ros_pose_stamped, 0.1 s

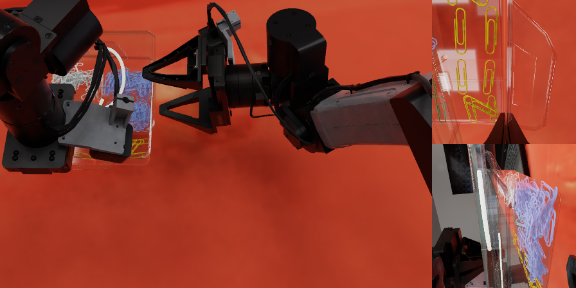R 320 42 127, -1 99 -14, -4 -14 -99, 94. L 229 167 127, -2 1 -100, -100 0 2, 2. Camera 3 -8 712, 38 -3 -92, -1 -100 3
right_pose: {position: {x: 0.3197, y: 0.0416, z: 0.1275}, orientation: {x: -0.754, y: 0.013, z: 0.016, w: 0.657}}
right_gripper: {position: 0.0941}
left_pose: {position: {x: 0.2287, y: 0.1669, z: 0.1270}, orientation: {x: 0.707, y: -0.707, z: -0.010, w: 0.004}}
left_gripper: {position: 0.0019}

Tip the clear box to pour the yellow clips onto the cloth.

right_pose: {position: {x: 0.3221, y: 0.0668, z: 0.1318}, orientation: {x: -0.728, y: 0.012, z: 0.003, w: 0.685}}
right_gripper: {position: 0.0947}
left_pose: {position: {x: 0.2298, y: 0.1668, z: 0.1275}, orientation: {x: 0.707, y: -0.707, z: -0.008, w: 0.002}}
left_gripper: {position: 0.0000}
